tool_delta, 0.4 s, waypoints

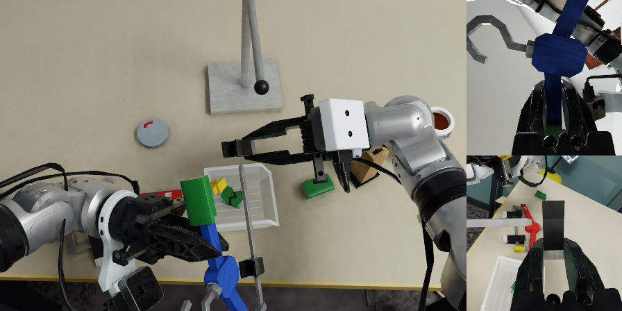R 23 487 265, -98 21 -6, -14 -39 91, 18. L -19 445 132, 88 -30 -38, 47 70 54, 14. Camera 670, 0 89 46, 100 0 0

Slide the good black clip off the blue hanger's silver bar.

R490506483499492504482 L500500500500500500486
